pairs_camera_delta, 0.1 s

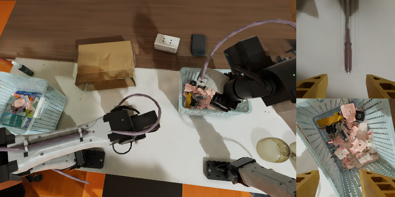R 230 -15 519, -4 8 100, 45 -89 9, 48. L -64 139 629, 0 26 97, 96 -26 7, 43. Camera 719, -4 -32 -95

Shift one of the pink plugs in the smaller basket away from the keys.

R: position x=-2 y=-33 z=+8 rotation rx=+1.9 ry=-6.5 rz=-10.3 grip=-1 | L: position x=+0 y=+0 z=+0 rotation rx=+0.0 ry=+0.0 rz=+0.1 grip=-1
